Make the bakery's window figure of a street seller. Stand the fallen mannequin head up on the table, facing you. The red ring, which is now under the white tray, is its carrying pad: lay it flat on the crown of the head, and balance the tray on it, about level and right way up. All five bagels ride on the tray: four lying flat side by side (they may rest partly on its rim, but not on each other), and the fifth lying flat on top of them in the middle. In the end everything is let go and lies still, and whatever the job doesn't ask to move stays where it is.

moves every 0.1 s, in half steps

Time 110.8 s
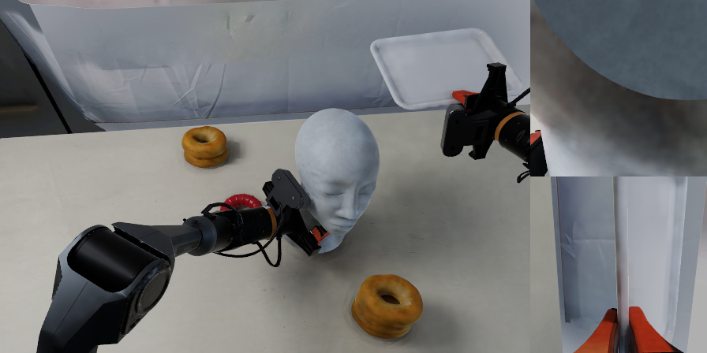C552 R589623393484537592494407536008 L526662362581535546548504412089

L538494503515542471490
L526482502514530477490
L520488500510520483490
L518494500507514489490
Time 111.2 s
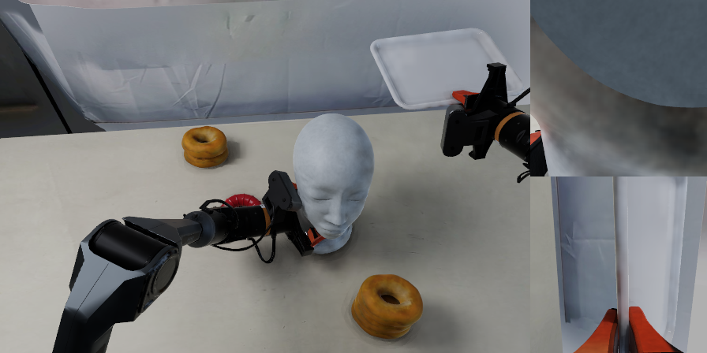C552 R589623393484537592494407536008 L528664363590525535536503407089

L516498499507512491490
L514502499507510493490
L512502499505508494490
L512504499504504498490
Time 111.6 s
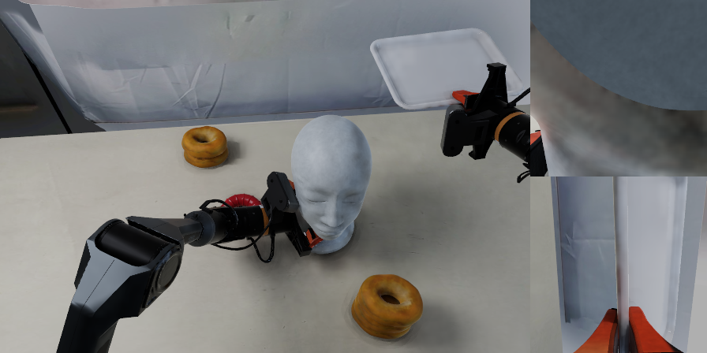C552 R589623393484537592494407536008 L529665363592521533533503406089

L512510497
L512516497
L512518497
L512516499
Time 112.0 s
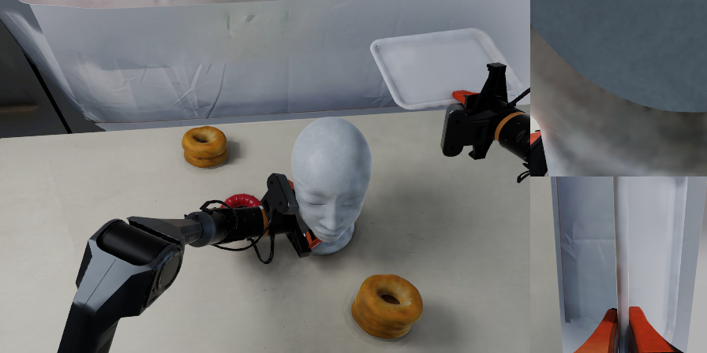C552 R589623393484537592494407536008 L529665363593520532532505405089

L512514499
L510514499
L510514499
L510514499
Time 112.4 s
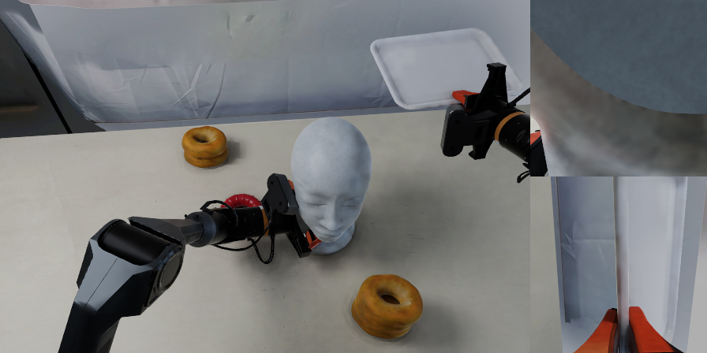C552 R589623393484537592494407536008 L529666363593519532531505405089

L510514499
L508512499
L504512496
L502510496
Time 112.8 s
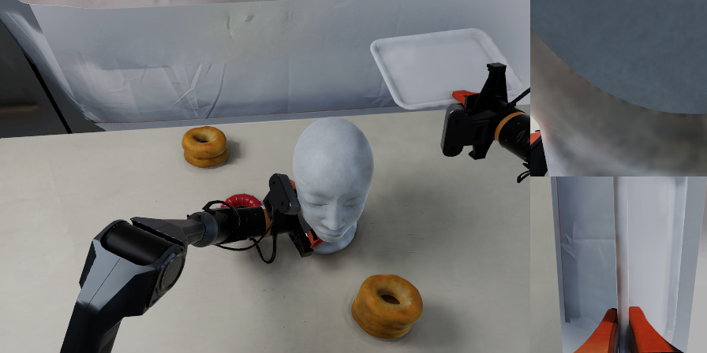C552 R589623393484537592494407536008 L530666363593519532531506405089

L502510496
L502508496
L502508496
L500508496
L500508496
L500506496
L500506496
L500506496
L500506496
L500506496
L500506498
L500506498
L500504498
L500504498
L500506498
L500504498
L500504498
L500506498498502500514
L500504498498502500512
L500504498498502500510
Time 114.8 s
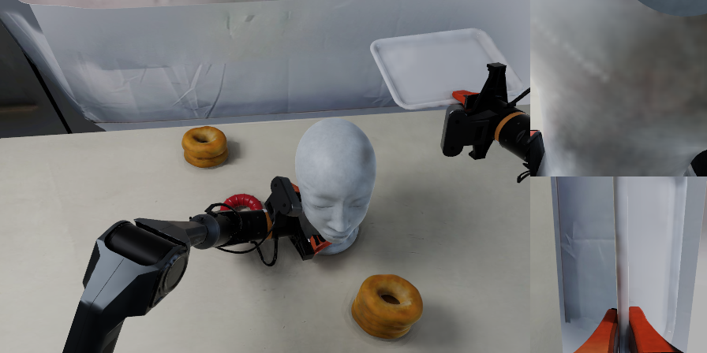C552 R589623393484537592494407536008 L530669362592522531532501405099

L498484504508502499500
L498486504508500499500
L498486504508500499500
L484484501506500499500
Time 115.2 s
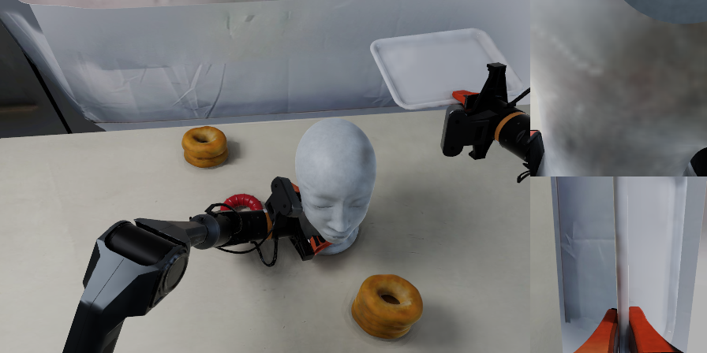C552 R589623393484537592494407536008 L530669362592522531531503405100

L472482496
L451478488
L433474486
L416468493502496498500
